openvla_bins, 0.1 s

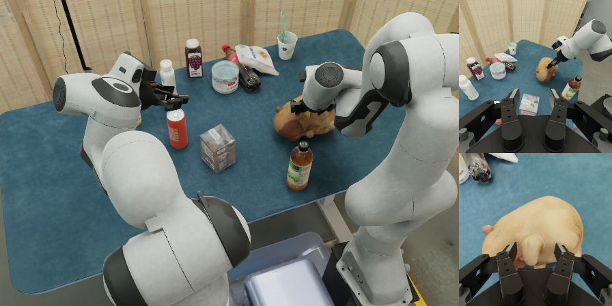R 254 -133 1554, 0 20 98, 100 -3 1, 59. L -135 -147 1222, 62 -9 78, 71 49 -51, 49. Camera 1277, 0 -61 -80

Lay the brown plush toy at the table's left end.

129 126 125 129 128 127 176 128 128 128 128 128 128 146
